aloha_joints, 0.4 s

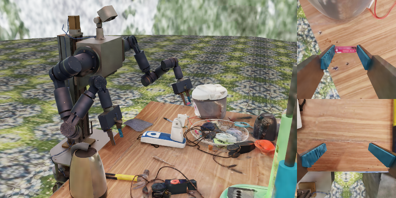R joints 121 -66 60 132 35 -128 -131, 307 -436 99, 28 -2 -96, 1 -100 2, 92. L joints -112 -80 126 -112 -15 99 -17, 500 314 58, 38 -16 -91, -42 -91 -1, 46. Camera 950 -1740 846, -32 88 -34, 94 34 0
[-1.951, -1.403, 2.195, -1.947, -0.261, 1.731, -0.297, 0.50, 2.104, -1.156, 1.051, 2.305, 0.610, -2.242, -2.294, 1.00]

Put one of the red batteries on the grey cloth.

[-2.011, -1.514, 2.326, -2.103, -0.206, 1.968, -0.454, 0.00, 2.104, -1.156, 1.051, 2.305, 0.610, -2.242, -2.294, 1.00]
